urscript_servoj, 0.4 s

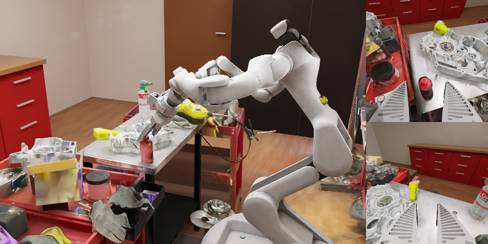R joints -35 -32 -3 -122 45 -69 -4, 671 -175 185, 80 32 -50, 37 -93 0, 48. L joints -23 82 80 -132 -120 37 48, 548 207 129, 58 -14 -80, -24 -97 0, 89. Camera -211 1664 797, 35 -87 -34, -93 -37 0
servoj([-0.6057, -0.5649, -0.0452, -2.1258, 0.7923, -1.2054, -0.0668]) # right
rq_move(152) # right
servoj([-0.3977, 1.4236, 1.4038, -2.3067, -2.0915, 0.6384, 0.8413]) # left
rq_move(66) # left

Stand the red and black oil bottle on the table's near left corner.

rq_move(150) # right
servoj([-0.5185, 1.5073, 1.3338, -2.3878, -2.2961, 0.7310, 0.9293]) # left
rq_move(63) # left
